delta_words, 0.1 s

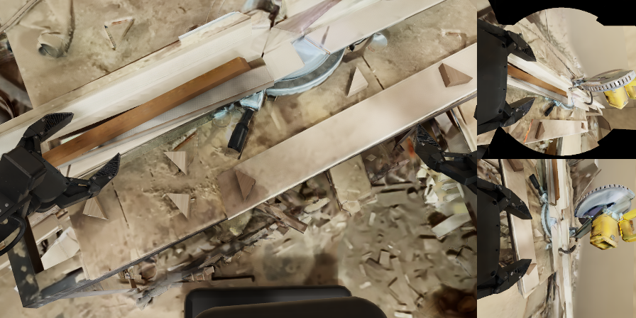R 310 642 263, -25 49 84, 96 -1 29, 100. L -275 622 233, 41 51 76, 73 32 -61, 97. Camera 846, -6 96 29, 100 6 0

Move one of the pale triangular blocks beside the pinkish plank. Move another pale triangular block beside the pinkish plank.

R left 8 down 12 away 16 tipnear 3 ccw 1 tipright 1 close 2 L right 14 down 13 away 2 tipnear 3 cw 6 tipleft 7 close 6
